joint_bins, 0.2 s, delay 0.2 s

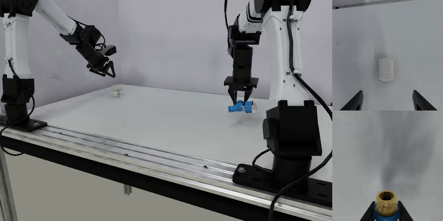R joints 26 115 87 -53 3 22, 376 -231 63, 16 1 -99, 6 -100 0, 27. L joints 2 98 62 -12 9 8, 450 391 112, 67 -13 -73, -18 -98 2, 66. Camera -486 -391 294, 85 44 -29, 46 -89 0

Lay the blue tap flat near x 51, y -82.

128 128 128 128 128 128 0 128 128 128 128 128 128 180
